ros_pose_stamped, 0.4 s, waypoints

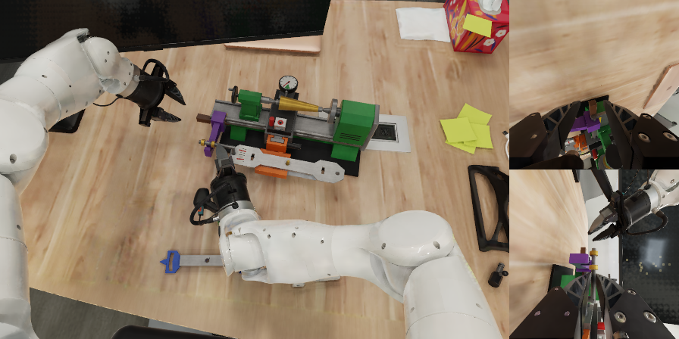R 492 115 105, 92 39 -6, 7 0 100, 8. L 594 239 100, 25 -48 -84, 94 -8 33, 39. Camera 81 -15 802, 47 6 -88, 13 -99 0
right_pose: {position: {x: 0.4919, y: 0.1148, z: 0.1049}, orientation: {x: 0.410, y: 0.603, z: 0.574, w: 0.371}}
right_gripper: {position: 0.0076}
left_pose: {position: {x: 0.5941, y: 0.2395, z: 0.0997}, orientation: {x: 0.734, y: 0.619, z: -0.062, w: 0.274}}
left_gripper: {position: 0.0394}

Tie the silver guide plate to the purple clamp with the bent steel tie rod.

right_pose: {position: {x: 0.4918, y: 0.1161, z: 0.0993}, orientation: {x: 0.406, y: 0.604, z: 0.573, w: 0.376}}
right_gripper: {position: 0.0000}
left_pose: {position: {x: 0.5941, y: 0.2394, z: 0.0998}, orientation: {x: 0.734, y: 0.619, z: -0.062, w: 0.274}}
left_gripper: {position: 0.0401}
